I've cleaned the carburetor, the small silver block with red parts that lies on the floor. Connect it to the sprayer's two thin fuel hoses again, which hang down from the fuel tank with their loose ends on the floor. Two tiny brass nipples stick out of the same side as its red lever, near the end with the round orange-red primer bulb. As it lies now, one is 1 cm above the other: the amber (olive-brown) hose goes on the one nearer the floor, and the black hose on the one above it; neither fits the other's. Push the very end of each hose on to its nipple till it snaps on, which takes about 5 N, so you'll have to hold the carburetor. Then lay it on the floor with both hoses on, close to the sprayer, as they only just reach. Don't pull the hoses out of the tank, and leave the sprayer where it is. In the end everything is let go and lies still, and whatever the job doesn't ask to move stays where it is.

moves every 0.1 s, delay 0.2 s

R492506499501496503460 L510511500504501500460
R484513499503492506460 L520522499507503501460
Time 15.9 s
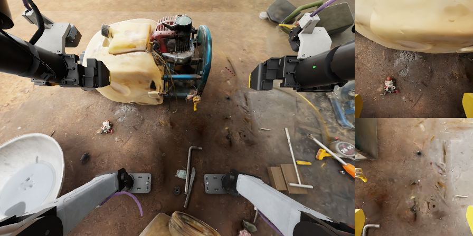C567 R563562304500588547600501498093 L435562308501588548600500498093

R477515499504488509460 L527527498511504501460
R473509499508485510460 L528519502517503502466
R470504501511484511470 L526514507520502502476
R470504501512484511489 L525514510520501502492
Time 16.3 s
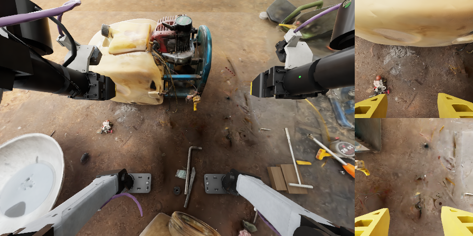C567 R560569303493590543600507502036 L442574305504588547600499493036

R469505502512483511500 L525515511520501502500
R468505503512483511500 L525515511521500501500
R468505503512483511500 L524513511521500501500
R467504503512482512500 L524512512521499500500
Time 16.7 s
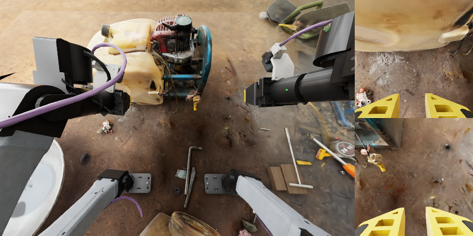C567 R553575302478586545598517514016 L452585304505582557599503486020

R467504503512482512500 L524511513522499499500
R468503502512482512500 L524511513521499499500
R467503501512482512500 L525510512522499498500
R467503501512482513500 L526508513522499498500
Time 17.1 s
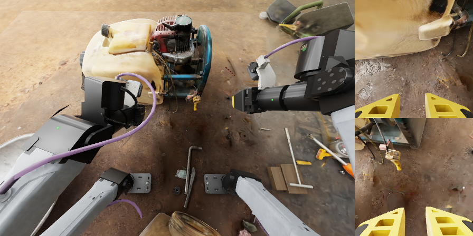C567 R546581301463581545592526528016 L461596303507575565598508481020

R467502501513482513500 L526508512522499497500
R467503501513482513500 L526507514522498497500
R467502500513482513500 L527508516522498496500
R468501500513483513500 L527510517521498496500
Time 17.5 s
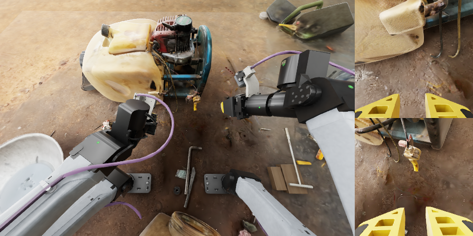C567 R538587301449575542584535541016 L470607303509567573596513476020

R468501500513483513500 L525510522520498495500
R468501500512483513500 L525507527520498494500
R470500500512483513500 L524502530520499493500
R477497501510487511500 L521492525518499492500
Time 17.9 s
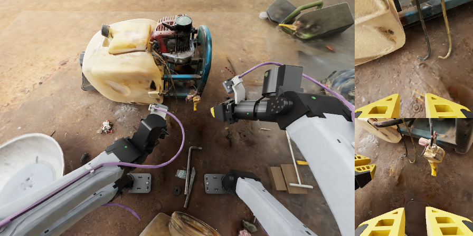C567 R530593300436567538574540554016 L477619305510560579595519474020

R480498501509488510500 L518486525517500492500
R481498500508489509500 L516484524515500493500
R481499499507489509500 L512491522512500495500
R483498499506490509500 L509493520510500497500
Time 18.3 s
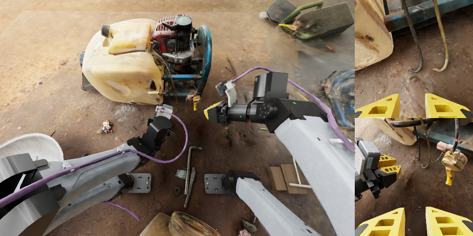C567 R525595300428560535565542563016 L482624310511552584595518476020

R485497499505491508500 L509491518510500496500
R487496499505492507500 L508489517509499496500
R488496498504493507500 L507489517508499496500
R488497497504493507500 L507489517508499497500
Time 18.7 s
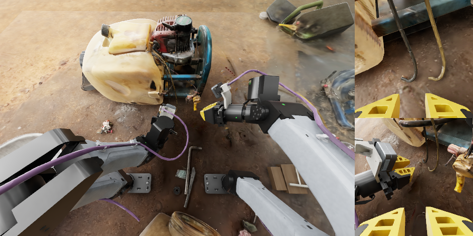C567 R522597300423556532560543567016 L484627313513550586595519475020

R488498497503493506500 L507489517508499497500
R488497497503493506500 L508489517508500497500
R490496498503494505500 L506486516507499496500
R492495497503495505500 L506485514507499496500
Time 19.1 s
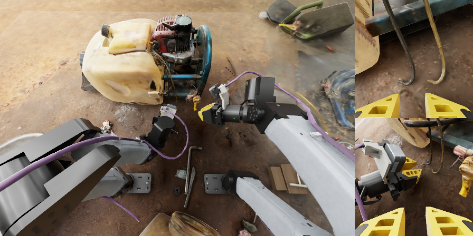C567 R520598300421553530556544570016 L485629315513548587595520475020

R493495497503496505500 L506484512506499496500
R494495497502496505500 L505486511505500497500
R494494497502496504500 L505487510505500497500
R495494497502497504500 L505487510505500497500
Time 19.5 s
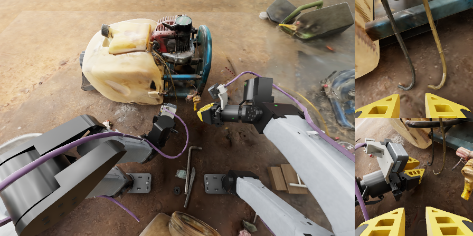C567 R519599300420552530555543572016 L486629316513546588595519476020

R496496498501498502500 L505489508504500497500
R498497499 L503493505
L501498502
hold
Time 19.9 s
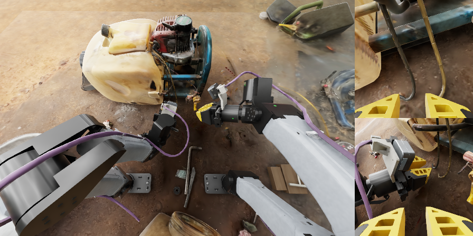C567 R518597299417549528551544574016 L487626318514543589596518477020

hold
hold
hold
L501503505
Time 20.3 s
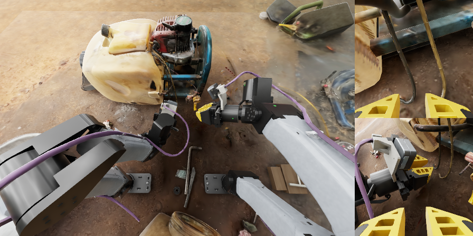C567 R518597299417548528551544574016 L487625319514542590596518477020

L501506511
L502506515
L503504514
L504501511
L503500507
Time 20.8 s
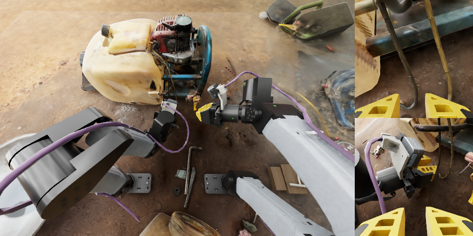C567 R518597299417548528551544574016 L486628322513543589596518478020

L503501506
L502501506
L503502508
L502502508
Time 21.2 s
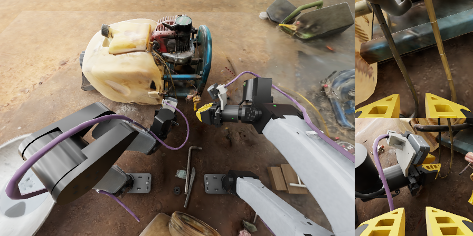C567 R518597299417548528551544574016 L487628324513543589596518477020

L502502506
L502500503
L502499501
L501499500501500500480
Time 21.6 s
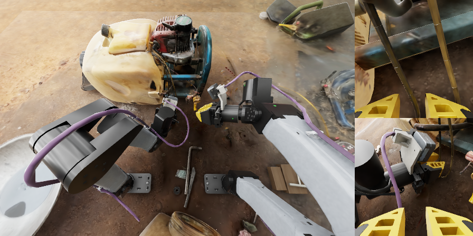C567 R518597299417548528551545574016 L487629327513543589596518477020

L501499500500500500480
L501500500500500500494
hold
hold
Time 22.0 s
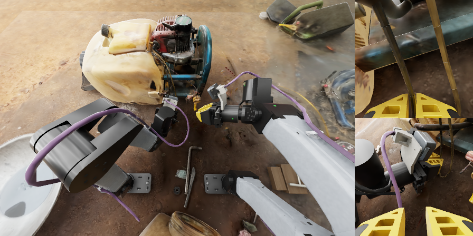C567 R518597299417549528551545574016 L487629327514542590596518477003

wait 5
R497504498506500495500 L499490490492499502498
R494508497512500490500 L499479480485497504498
R491512495517500486500 L498469473479496504498
R492519496518502484500 L497470467475494505498
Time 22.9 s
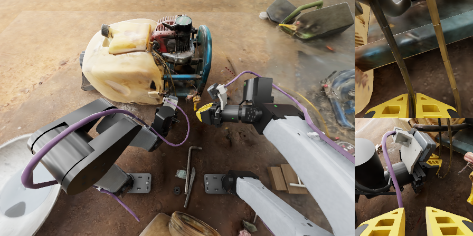C567 R517597299418550529552541575016 L487628326513545588596518477003

R494522499518504483500 L488489463468493509498
R496521503518505483500 L480505459464492513498
R496519505519506483500 L477509459463493514498
R497518507520506483500 L479505459464494512498
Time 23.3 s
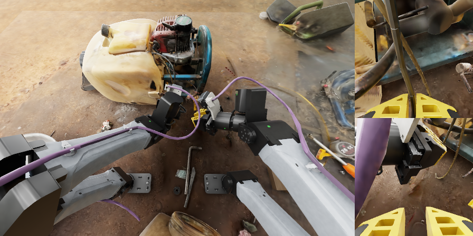C567 R513600295425556536553517583016 L491613323512558581596513477003

R497517507521507483500 L481501461466494510498
R499516508522507483500 L481501462466494509498
R499515508523507483500 L480505463465494510498
R500513509524508484500 L479507462464494511498
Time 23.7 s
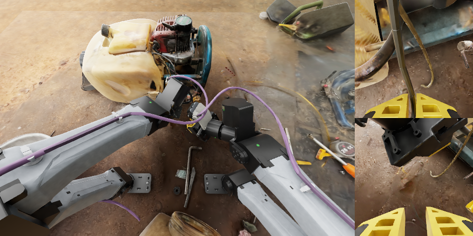C567 R510605292435560546553492585016 L490610317503578562596514477003

R499512510525508483500 L477505463464493511498
R500510510526508484500 L477501462465493510498
R499507511527508484500 L480502466473495508498
R500505511527508484500 L481504470480496507498
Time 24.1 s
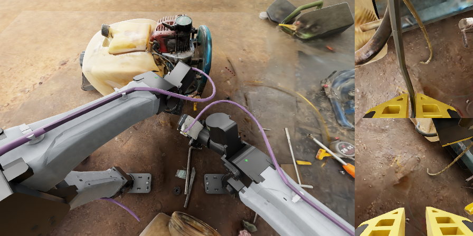C567 R506610290445561557548468582016 L489608313496592539596513477003

R498503512527508485500 L483505474486497506498
R498502511527509485500 L486504480490497505498
R497501510527509485500 L488503485492497504498
R496497509528509486500 L489502487493497503498
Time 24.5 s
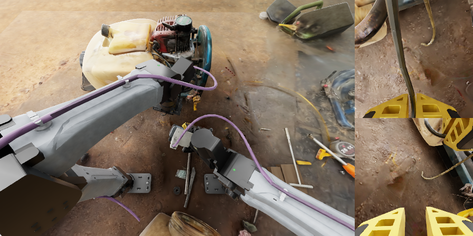C567 R503613288453556569539443572016 L487608308493596526596513477003

R495491510528509487500 L490502489494498503498
R493488509528508488500 L492501491496499502498
R491485508528508489500 L496501494497499502498
R489482507527508489500 L498500496
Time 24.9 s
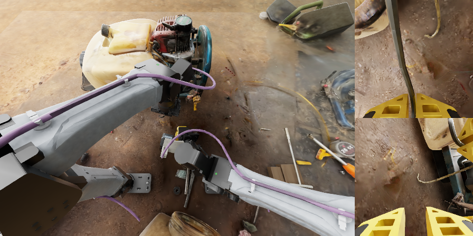C567 R498616288463548580524422558016 L485609306490597521597514479003

R487479506527508490500
R484474506527507491500
R480471507527507492500
R482472506525506493500
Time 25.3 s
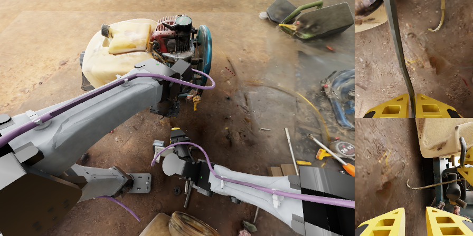C567 R493616287470535589507408539016 L484609304489598519597515479003

R488475505520506496500
R493477506516506499500
R495479506512506500500
R495484506510505500500
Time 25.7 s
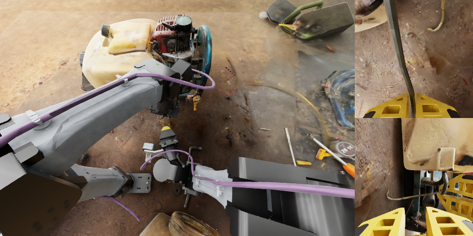C567 R485612288473519594495402519016 L484609304489598519597515479003

R496488505508504500500
R497493504507504499500
R498494504506504499500
R498494504506504499500
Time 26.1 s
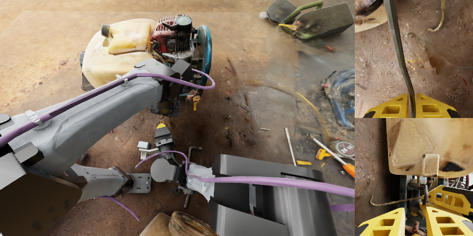C567 R482608290474512596493401510016 L484609304489598519597515479003

R500495504505504500500
R503498503504504501500
R505499502503504501500
R506500501502504502500
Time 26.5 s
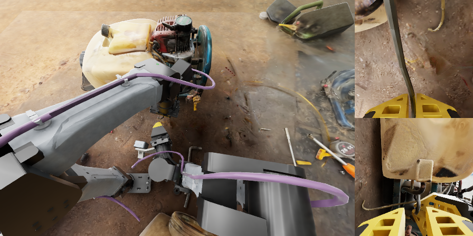C567 R479606291474508596490401506016 L484609304489598519597515479003

R506501501501503502500
R507502501501503503500
R506502501501503503500
R506502500501503502500
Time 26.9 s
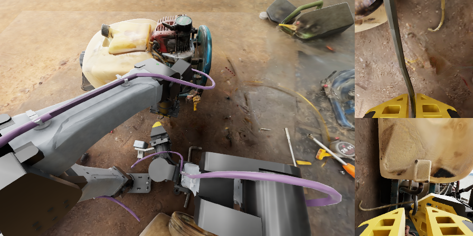C567 R479606291475507597489401504016 L484609304489598519597515479003

R505501500
R504500500
R503501500
R502503500
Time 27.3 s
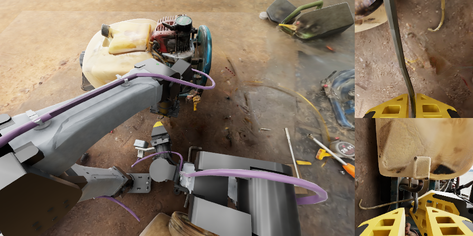C567 R480606291477505597491400504016 L484609304489598519597515479003

R502504499
R502504499
R501502499
hold
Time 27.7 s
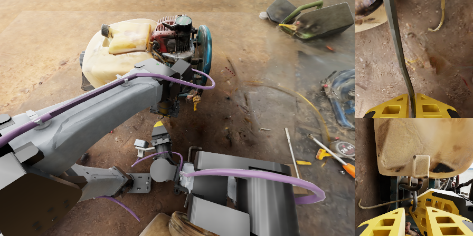C567 R480606291478505597492400503016 L484609304489598519597515479003

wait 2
R499500505
R499499509
R497499510
R496499510
R493499510
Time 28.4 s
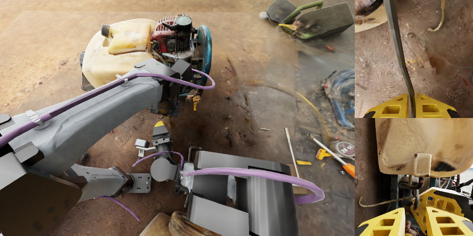C567 R481606291478505597492400503016 L484609304489598519597515479003

R491499510
R490499511
R488498510500497501500
R488497507500497501500
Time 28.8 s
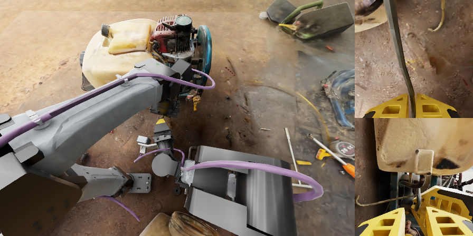C567 R482606295480506598491400504016 L484609304489598519597515479003

R489497504500497501500
R491498503500497501500
R491498503
R492498503
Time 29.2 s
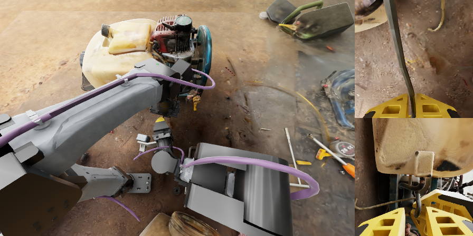C567 R481606296480506598491400504016 L484609305489598519597515479003

R492498503
R493499502
R495500501
R498501501
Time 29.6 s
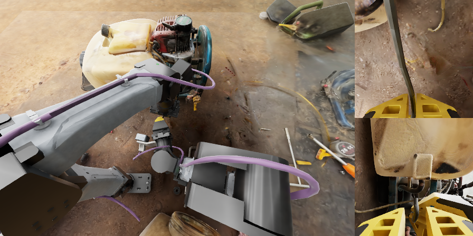C567 R480606296479505598492400504016 L484609305489598519597515479003

hold
hold
hold
hold
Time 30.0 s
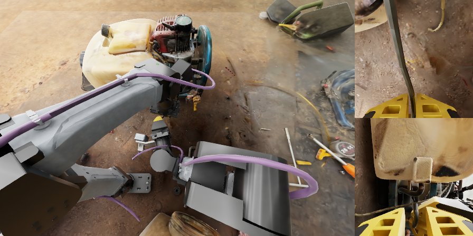C567 R479606297477505597492400504016 L484609305489598519597515479003

hold
R500499501
R501499502
R501499502500500500485
R501499501500500500485
hold
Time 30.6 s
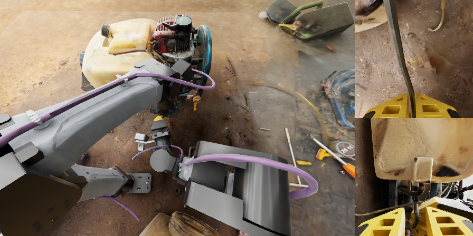C567 R479606297477506597492400504010 L484609305489598519597515479003

hold
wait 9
L500501500500500500518
L500501500500500500518
L499501500500500500513
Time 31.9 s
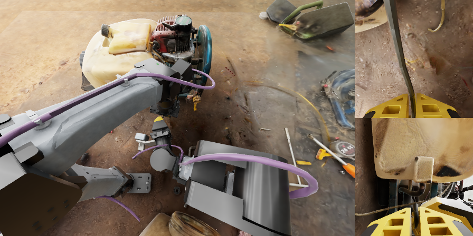C567 R479606297478506597491400504004 L484609305489598519597515479005

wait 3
L499486496
L499471493
L499459492
L484461487501498499500
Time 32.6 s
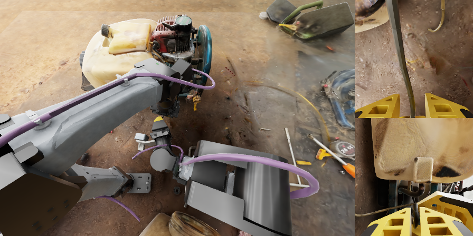C567 R479606297477506597491400504004 L484608305489598519597515479020

L468469479500496499500
L457475475499494498500
L451482475499493498500
L451491475498495498500
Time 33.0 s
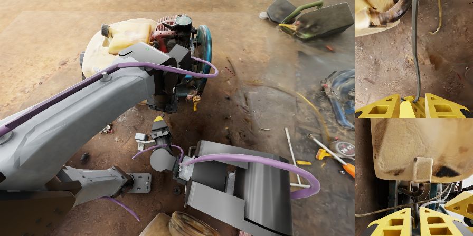C567 R479606297477506597491400504004 L481598304491597522597513482020

L454497475498496497500
R501500501496500503498 L456497476498497496540
R502499501492500507498 L458496477499498495540
R502499502488500510498 L461496477499499494528
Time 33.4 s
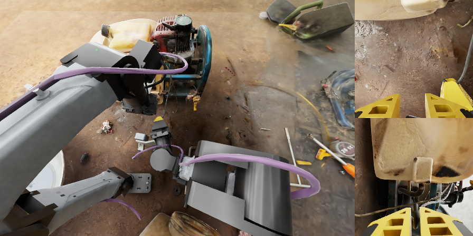C567 R479606297477506597491400504004 L467594301490597523599513491020

R501504502486499511498 L461499478499500494508
R500510502484499510498 L462502480499500494500
R498512502484498509498 L464504481499501494500
R497510502484498511498 L467509486500502494500
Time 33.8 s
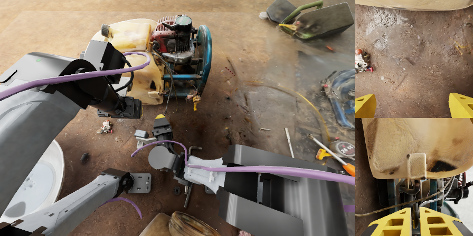C567 R481602298477510597501401510004 L451592297490596525600510500066

R496507503484499512498 L469512489500504494500
R496506502484499512498 L470513494502504494500
R496504502483499512498 L470513500504505494500
R497504502483499513498 L470514504506505495500
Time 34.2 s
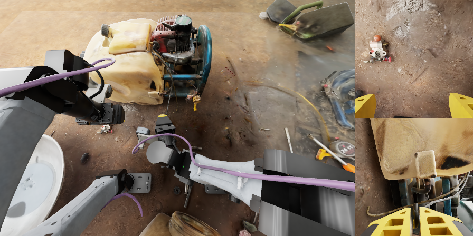C567 R482603298474522594511404526004 L434596291491598520599507508067

R497504501484499513498 L471516506506505495500
R497504501484499513498 L475524507505505495500
R496503501484499513498 L479531508505505495500
R495501501484499513498 L483532508505506496500
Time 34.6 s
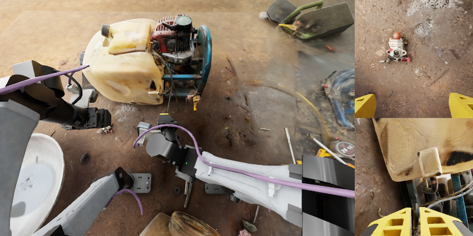C567 R483604299470532590521410539004 L421601289493598521599505512067

R494500500488499510498 L490522509506505496500
R494500500489499509498 L495518510507505497500
R495500500490500508498 L500517510507505498500
R495497501491500508498 L502520507505504497500
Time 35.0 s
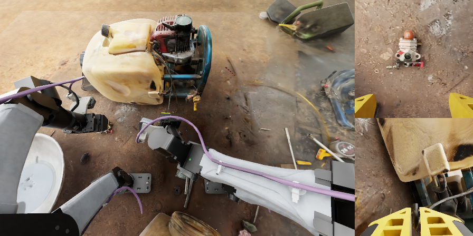C567 R483604299466540585529418550004 L415610289495598520599502511067

R495495502493500508498 L502518506505503497500
R495495502494500507498 L501515506505502497500
R495495502495501507498 L502512506505502497500
R494495501495501506498 L503510506504502497500
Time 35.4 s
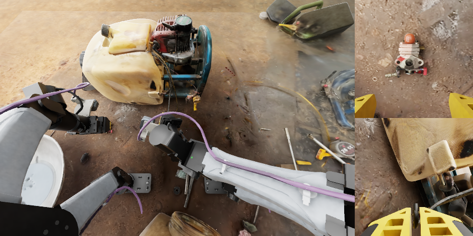C567 R483605299464544582532423555004 L414615289496598521600502509067

R494493502496501506498 L503510505504502497500
R494493503496501506498 L504511503504502497500
R495493503497501506498 L504511503504502496500
R495493502497500505498 L504508503504502496500
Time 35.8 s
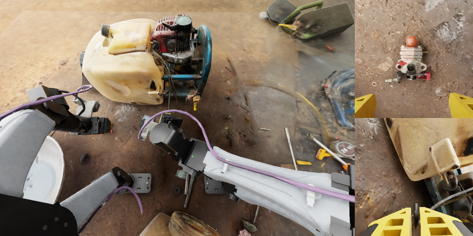C567 R483605299463547580534426558004 L413618290495597522600503509067

R495493502498500505498 L504504504504502496500
R495493502499501504498 L505502504504502497500
R495494502499501503498 L506502503503502496500
R497496502 L507502502503502496500
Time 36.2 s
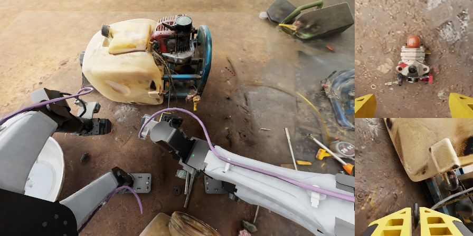C567 R483605299462548579536429560004 L412621290495597523600503509067

L507502502503502496500
R500502500 L506502501502501497500
R501502500 L504500501
R500502500 L502499501
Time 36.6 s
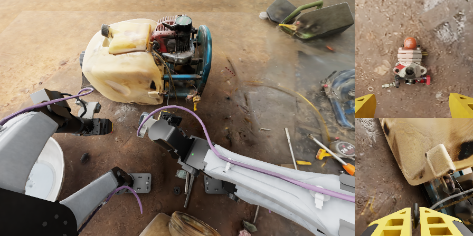C567 R482603300461547579539430560004 L413621290497597524600501508067

hold
hold
hold
hold
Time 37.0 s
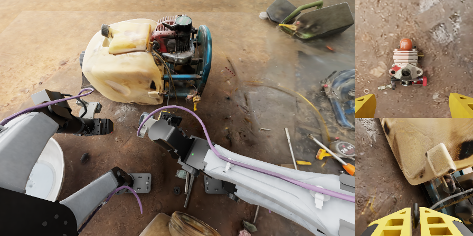C567 R482603300461547579539430560004 L414621291499597525600499508067

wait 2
L498508502
L497516503
L497520504
L496520505500501500500
L495518506
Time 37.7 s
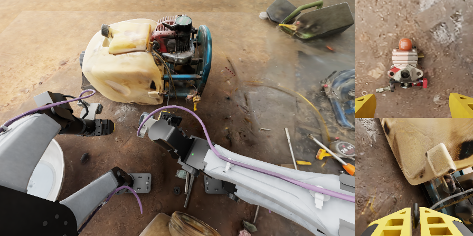C567 R482603300461547579539430560004 L414624291499597526600499508067

L496515505
L497513505
L498512504
L498513504
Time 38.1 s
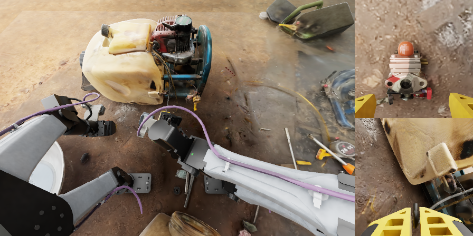C567 R482604300462548579538430561004 L414628292498597526600500507067

L499514504
L499512503
L500508503
L500506502
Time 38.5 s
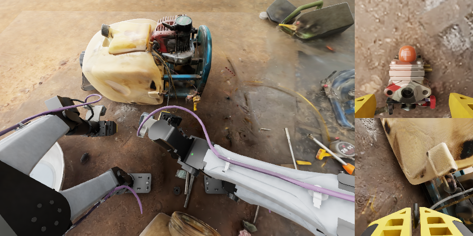C567 R482604300462548579538430561004 L413631292498596526600500507067

L501506500498500499492
L502506500498500499492
L502506499498500499484
L501505499498500499484
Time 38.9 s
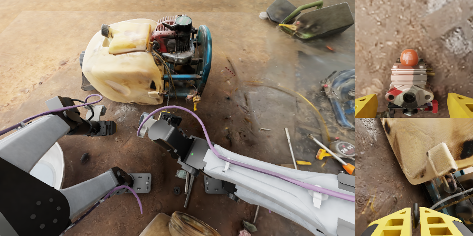C567 R482604300462548579538430561004 L413631293498596527600500507061

L500503499499500499484
L500502499499500499484
L501502499499500499492
L501502500499500499492
